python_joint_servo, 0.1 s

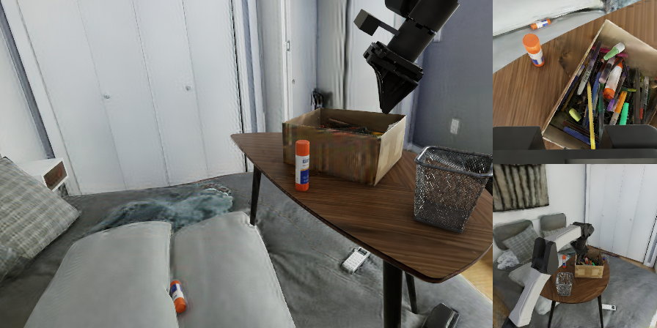R joints -2 132 137 -72 -22 -59, 510 11 159, 37 37 -85, 85 -50 15, 16. Camera 32 465 304, 88 -28 -39, -32 -94 -6
arm.servo_j([-0.037, 2.306, 2.384, -1.258, -0.393, -1.037])
arm.gripper.move(0.016)

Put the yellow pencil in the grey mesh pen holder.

arm.servo_j([-0.028, 2.446, 2.539, -1.234, -0.411, -1.008])
